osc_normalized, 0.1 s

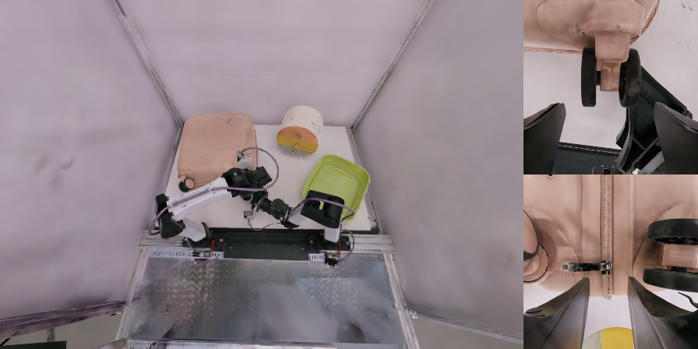R 234 73 127, 58 81 -2, 2 1 100, 31. L 211 95 213, 69 10 -72, 14 -99 -1, 77. Camera -165 19 969, 49 1 -87, 2 -100 0

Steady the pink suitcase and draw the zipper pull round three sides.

[0.009, 0.012, -0.002, 0.000, 0.000, 0.000, 0.29, 0.016, 0.010, -0.021, 0.005, -0.001, -0.002, -0.80]
